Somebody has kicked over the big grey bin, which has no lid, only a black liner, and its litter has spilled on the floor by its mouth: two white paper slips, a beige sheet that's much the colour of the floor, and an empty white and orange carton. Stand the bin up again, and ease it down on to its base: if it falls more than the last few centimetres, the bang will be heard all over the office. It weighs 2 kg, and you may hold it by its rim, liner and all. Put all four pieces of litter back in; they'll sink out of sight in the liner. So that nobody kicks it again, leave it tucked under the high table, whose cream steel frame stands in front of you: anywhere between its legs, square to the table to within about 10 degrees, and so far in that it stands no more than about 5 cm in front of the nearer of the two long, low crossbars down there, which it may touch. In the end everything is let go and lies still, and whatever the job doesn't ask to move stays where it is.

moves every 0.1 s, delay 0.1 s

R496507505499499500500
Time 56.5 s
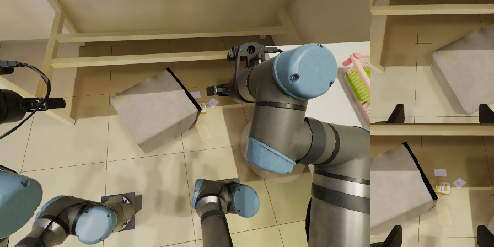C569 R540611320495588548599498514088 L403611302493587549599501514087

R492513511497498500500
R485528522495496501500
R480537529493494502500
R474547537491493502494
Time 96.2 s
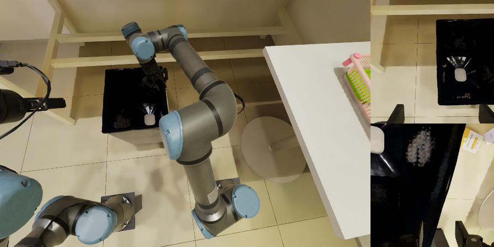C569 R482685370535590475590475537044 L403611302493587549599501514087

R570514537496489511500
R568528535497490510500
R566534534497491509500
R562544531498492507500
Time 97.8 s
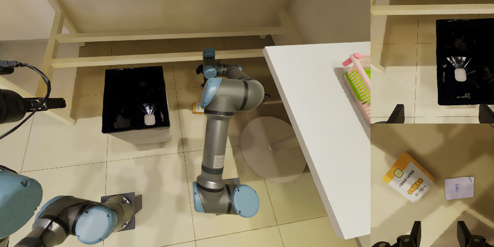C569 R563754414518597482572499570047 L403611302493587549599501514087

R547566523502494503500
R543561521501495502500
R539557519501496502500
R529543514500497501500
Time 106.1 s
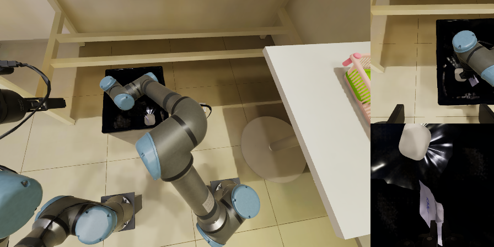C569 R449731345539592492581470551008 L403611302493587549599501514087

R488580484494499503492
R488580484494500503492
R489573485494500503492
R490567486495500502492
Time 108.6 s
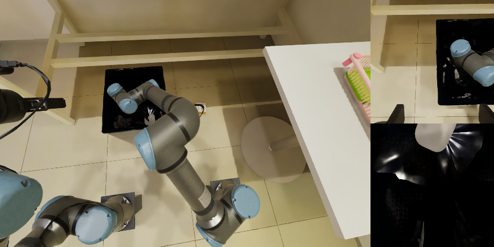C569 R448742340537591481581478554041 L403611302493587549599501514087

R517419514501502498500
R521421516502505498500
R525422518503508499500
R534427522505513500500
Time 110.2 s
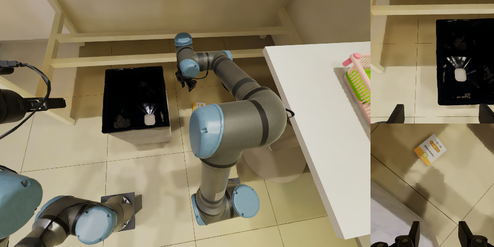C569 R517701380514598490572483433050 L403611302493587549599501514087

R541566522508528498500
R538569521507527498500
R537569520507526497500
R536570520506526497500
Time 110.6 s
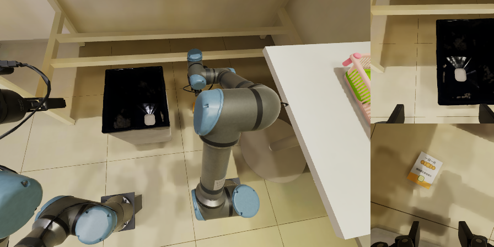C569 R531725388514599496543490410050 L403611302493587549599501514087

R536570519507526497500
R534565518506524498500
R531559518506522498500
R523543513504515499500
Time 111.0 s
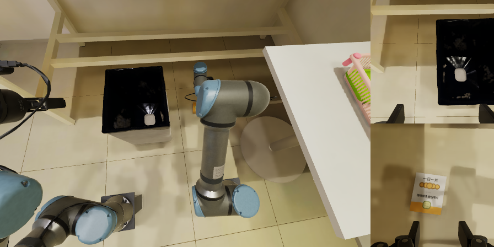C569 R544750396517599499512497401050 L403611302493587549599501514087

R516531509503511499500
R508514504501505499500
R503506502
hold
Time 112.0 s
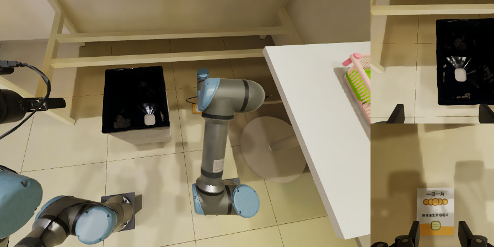C569 R552764399518598500500500400050 L403611302493587549599501514087

R540544501
R541547502500501501500
R537551501
R530552501
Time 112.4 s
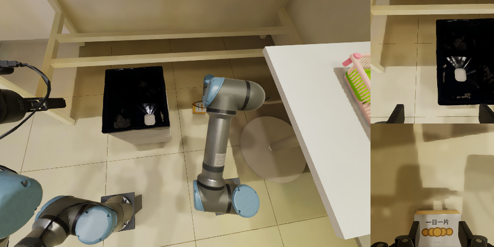C569 R565779400518598500499500400050 L403611302493587549599501514087

R517551500
R509550500
R497540500
R491532500
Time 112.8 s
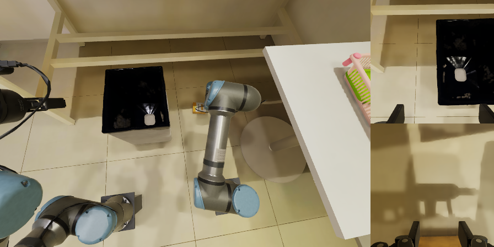C569 R571797400517598500499500400050 L403611302493587549599501514087

R481516502500496500500
R476507504500492501500
R471500508500483503500
R470501510499478505500
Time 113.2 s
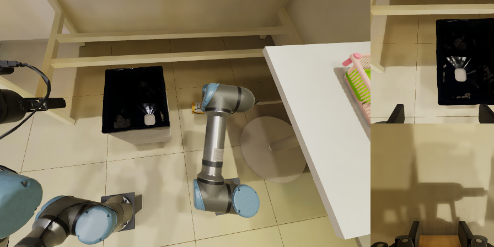C569 R565803401517599501505500400050 L403611302493587549599501514087

R467502507499475506500
R466501503498478506500
R465501499498481506500
R465501497498484506500
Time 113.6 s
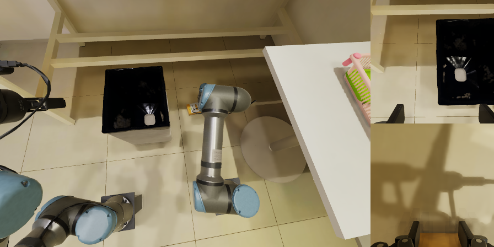C569 R553804403509600503534500406050 L403611302493587549599501514087

R466501493498488506500
R466500490497491505500
R468500486497495505500
R469498485498498505500
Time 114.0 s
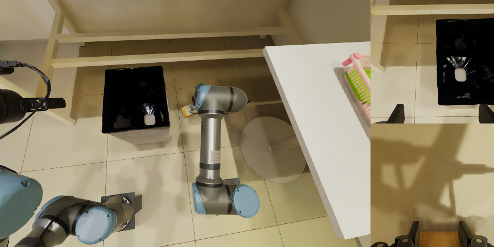C569 R540804400501600500547500412050 L403611302493587549599501514087

R470499483498502506500
R469498483498504506500
R471499482497508506500
R472498481498510505500
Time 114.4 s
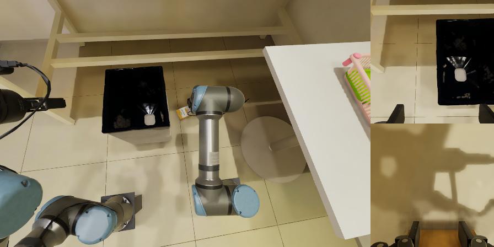C569 R529805393494600497545500411050 L403611302493587549599501514087

R475499483498513504500
R477498485499513504500
R481498487499514504500
R482498488500514504500
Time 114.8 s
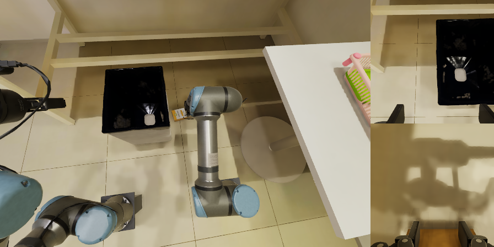C569 R520805387488599496530500405050 L403611302493587549599501514087

R483498490500512503500
R482498491500511503500
R483498494499506502500
R484499496500503501500
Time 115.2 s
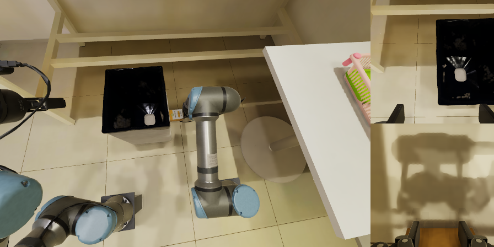C569 R514805382484599497515500401050 L403611302493587549599501514087

R489499499
R495499500
hold
hold
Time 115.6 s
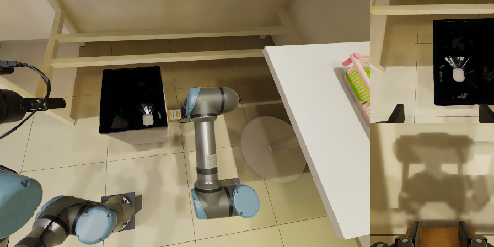C569 R511804382483599498514500401050 L403611302493587549599501514087

R499492500
R499484500
R498475500500500501500
R497472500
R494471500500500502500
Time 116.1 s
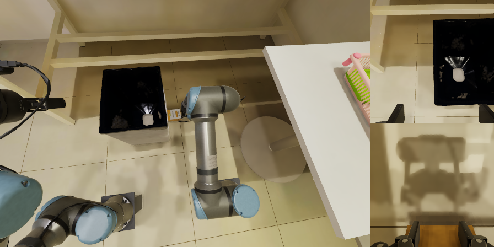C569 R511799382483598498514500401050 L403611302493587549599501514087

R491472500
R486474499
R483475498500500502500
R480478497
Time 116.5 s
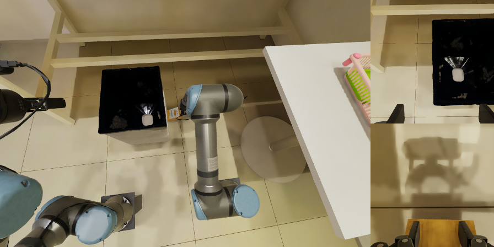C569 R508789381481598498514500401050 L403611302493587549599501514087

R478480497
R475484496499500501500
R475486497
R473489497500500502500
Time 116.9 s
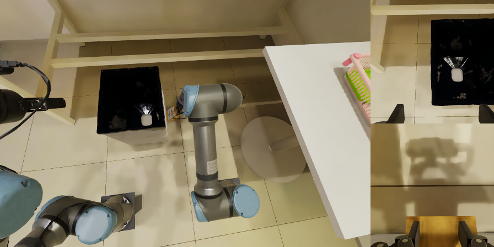C569 R500783380480598497514500401050 L403611302493587549599501514087

R472491496500500503500
R473490493499500510500
R475487491498500515500
R478487490498500517500
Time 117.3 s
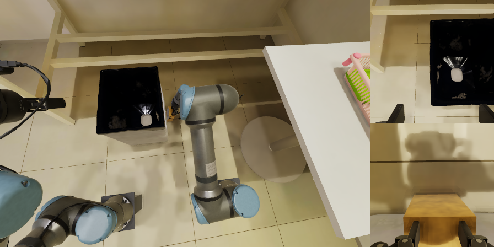C569 R490780378472596496514500401050 L403611302493587549599501514087

R480488492499500514500
R482493492499500510500
R484497492500500506500
R482500493500500504500
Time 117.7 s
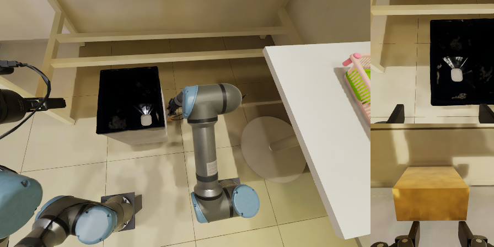C569 R482776375457590494514500401050 L403611302493587549599501514087

R480501491
R474501493
R469500494
R470501496
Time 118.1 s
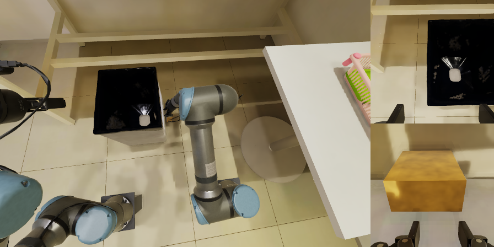C569 R474776372454589494514500401050 L403611302493587549599501514087

R475500496
R486501498
R493500499
hold
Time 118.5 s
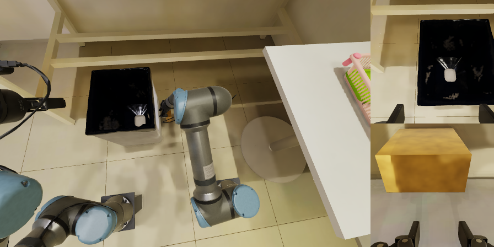C569 R467776371454589494514500401050 L403611302493587549599501514087

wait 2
R502500501498505499500
R504499502496510498500
R509498504493521496500
R512496506492529494500
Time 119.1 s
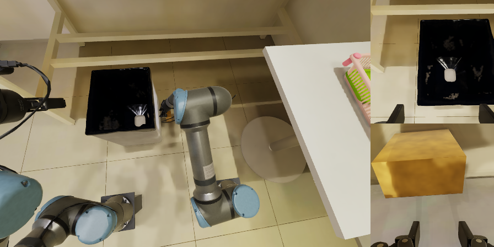C569 R467776371455589495505497400050 L403611302493587549599501514087

R516495508489540492507
R517495508487545490507
R518494508485549489510
R518494508484550489500
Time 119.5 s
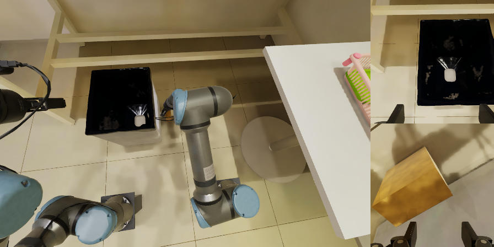C569 R473775373465594501456485412057 L403611302493587549599501514087

R518495509485549489507
R518496509486548489500
R516502508489542489506
R514507507490537490500
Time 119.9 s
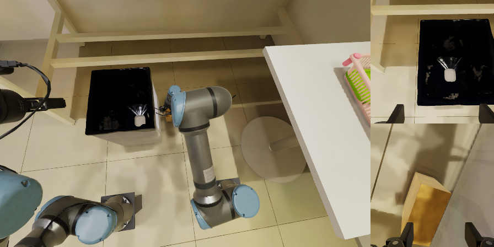C569 R480774376480598500411482458064 L403611302493587549599501514087

R508521504495523491500
R504531501497512491500
R501533499500503493500
R500527500500501494500
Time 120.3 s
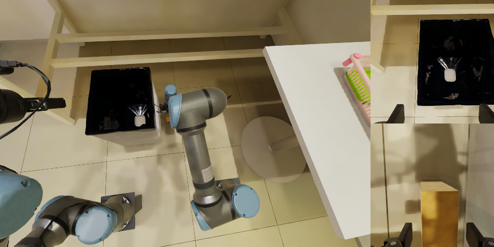C569 R483782377491600498401491485067 L403611302493587549599501514087

R500515500501500497460
R500506501500500498460
R501500500500500500460
R501500499500500500460
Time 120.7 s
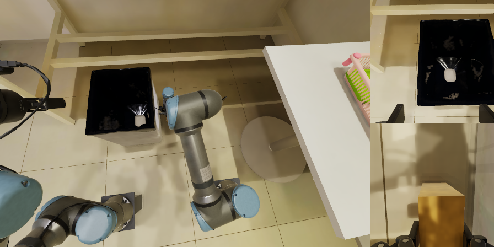C569 R482787378495600499401495486046 L403611302493587549599501514087

R500500499500500500460
R501500499500500500460
R501500500500500500460
R500500500
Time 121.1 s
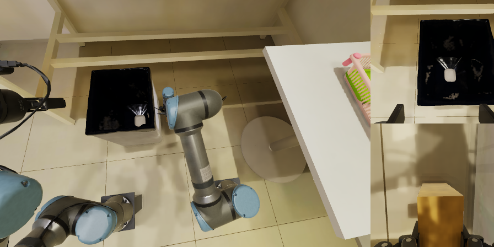C569 R482787377495600499401495486043 L403611302493587549599501514087

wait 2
R502491500
R504481500
R508461501
R511447503
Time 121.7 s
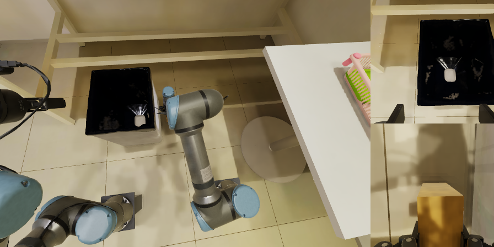C569 R483783377495600499401495486043 L403611302493587549599501514087

R511434501
R509430499500499499490
R505425495500498498490
R502423493500497497490
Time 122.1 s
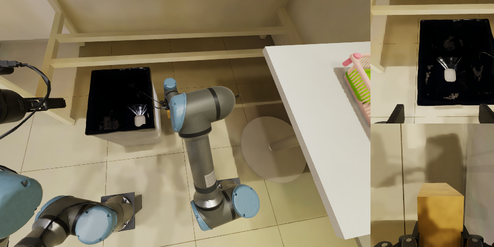C569 R487760377496600499401496485043 L403611302493587549599501514087

R499420490500497497490
R498420489500496497490
R497419488500496497490
R497420488500496497490
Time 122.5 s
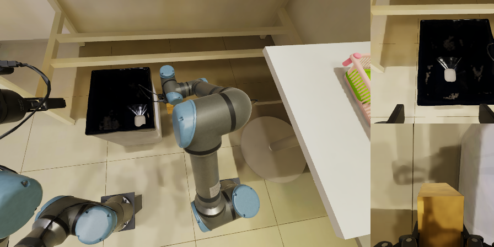C569 R486731373500600498402499481043 L403611302493587549599501514087

R496419489500496497490
R496419489501496497490
R493419488500496497490
R490420486500496497490
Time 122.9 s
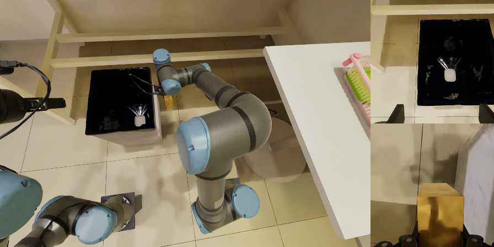C569 R485703369504600498403503476043 L403611302493587549599501514087

R483422485499496496490
R478424483499496496490
R464433481498497495490
R453442478497498495490
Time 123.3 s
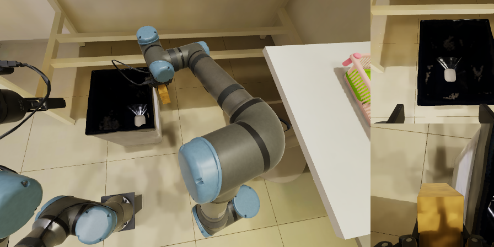C569 R478675363509600496405508471043 L403611302493587549599501514087

R437471477495499494490
R431495477494499494490
R433527478494500495490
R440542480495500496490
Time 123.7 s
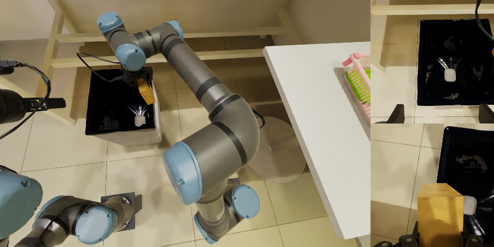C569 R456665354516598491406512469043 L403611302493587549599501514087

R451559482496500497490
R457564483497500498490
R466571485497500499490
R470574486
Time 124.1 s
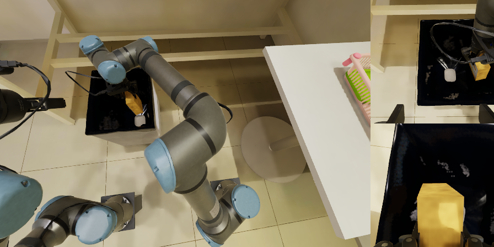C569 R438686347519597486406514469043 L403611302493587549599501514087

R475576487498500499490
R477576487
R480577488498500499490
R481578488
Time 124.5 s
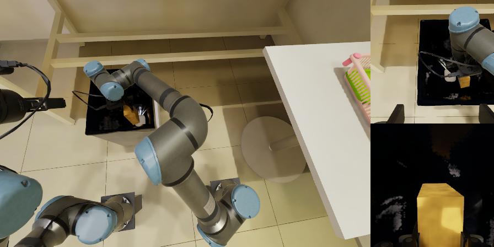C569 R428713343520597484406514468043 L403611302493587549599501514087

R481578488498500499490
R480577489
R480577489
R480577489499500499490
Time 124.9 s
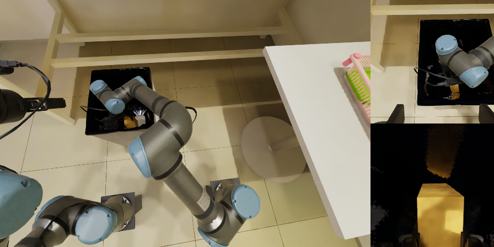C569 R421742338521596482406515468043 L403611302493587549599501514087

R482571489
R484565490
R488548493499500500490
R491535495
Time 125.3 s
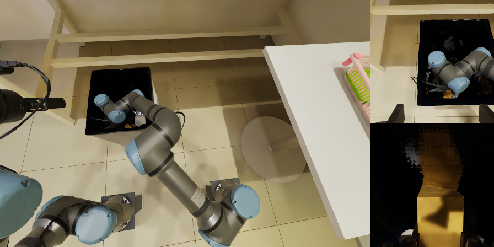C569 R415767334522596481407515468043 L403611302493587549599501514087

R496516498
R499507498
hold
hold
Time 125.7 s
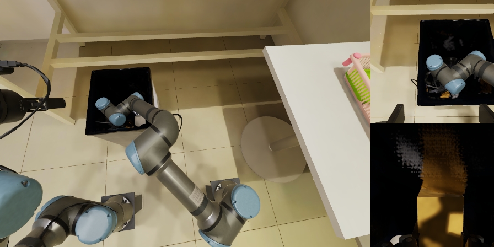C569 R413773333522596480407515468043 L403611302493587549599501514087

R500500500500500500525
R500499500500500500525
R500498500500500500527
R500496500500500500519
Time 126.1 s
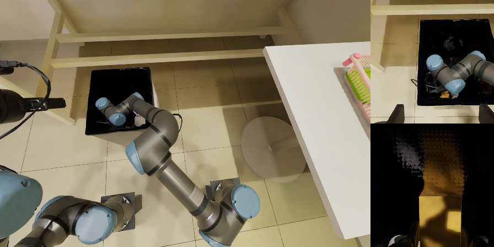C569 R413773333522596480407515468057 L403611302493587549599501514087

R501487500499500501508
R503479500
R507461501498500504500
R510448502498500505500
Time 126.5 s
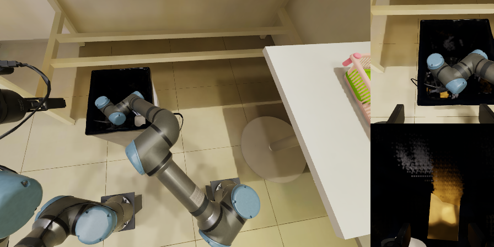C569 R414768333521595479406514467071 L403611302493587549599501514087

R513432502497500508505
R514426502497500508505
R516422501497500508508
R515421501497500508500
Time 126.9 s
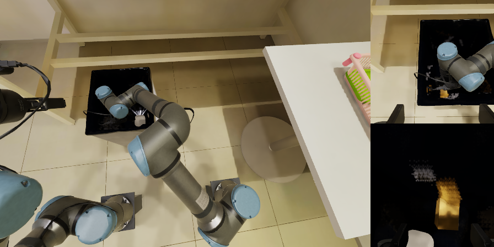C569 R419745333513596475406504467076 L403611302493587549599501514087

R515422499498500508506
R515422498499500508500
R515423492502501508506
R515423488505502508500
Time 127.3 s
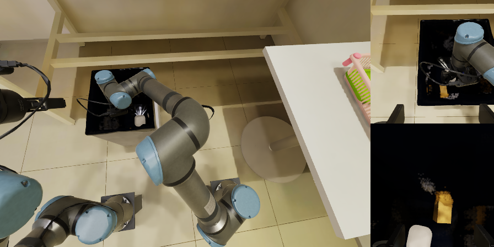C569 R424717332503596473406494467082 L403611302493587549599501514087

R513428476513504508505
R511432468519506507500
R507450450530509505500
R503464440537511503500
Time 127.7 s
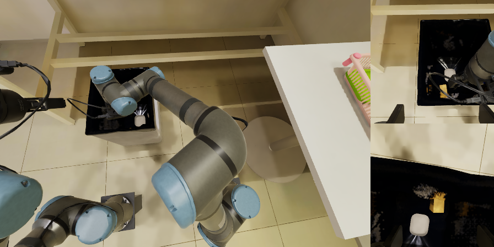C569 R429692322493599491405490471087 L403611302493587549599501514087

R501480436539512502500
R500484442537512501500
R500491457527509501500
R499493468520506500500
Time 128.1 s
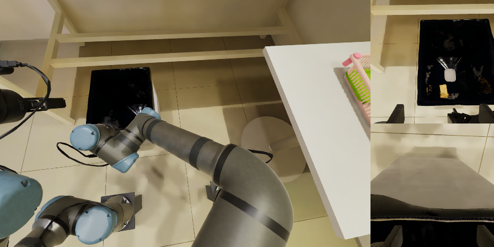C569 R429684301492592538401499483087 L403611302493587549599501514087

R500496486509502500500
R499497493504501500500
R501500501
hold
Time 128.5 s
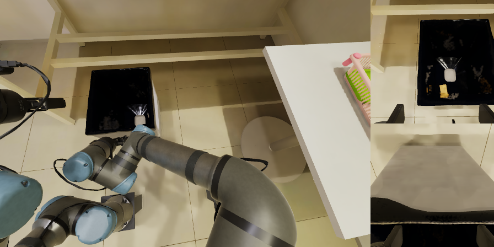C569 R429683295494587549401501486087 L403611302493587549599501514087

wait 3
R500507501
R500514501
R500528501
R500537502
R500552503
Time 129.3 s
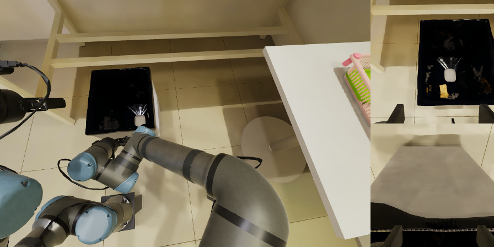C569 R429688295493587549401500486087 L403611302493587549599501514087

R499560504
R500569504
R500572504
R501575504
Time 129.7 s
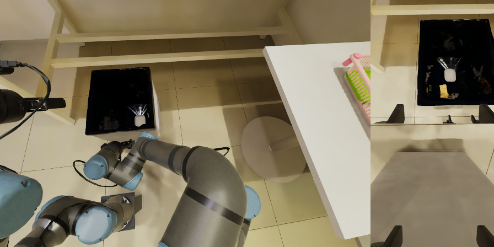C569 R429710297493587549401500486087 L403611302493587549599501514087

R500575504
R500571506
R499567508
R498553514
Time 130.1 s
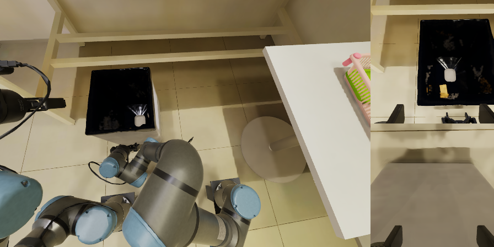C569 R429736299493587549401500486087 L403611302493587549599501514087

R498543520
R498528523
R498521522
R498510518
